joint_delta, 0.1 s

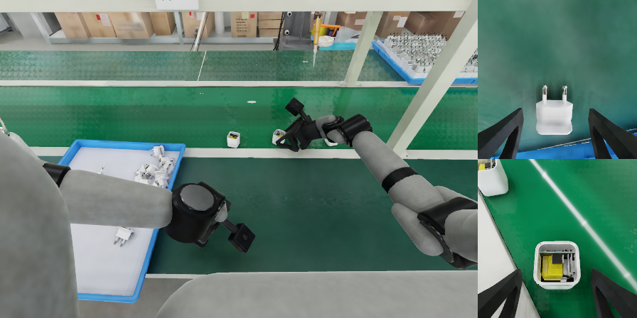R joints -20 19 -16 -81 -2 26 -51, 652 -88 25, 42 67 -62, 84 -54 -1, 62. L joints -62 54 -102 -132 -43 55 -68, 328 150 30, 13 25 -96, -87 50 1, 58. Torso joints 570. Base. Camera 64 59 539, 69 0 -72, -1 -100 -1

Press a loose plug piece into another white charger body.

R493479499530488486503501 L512496500513498497509501 B500500500
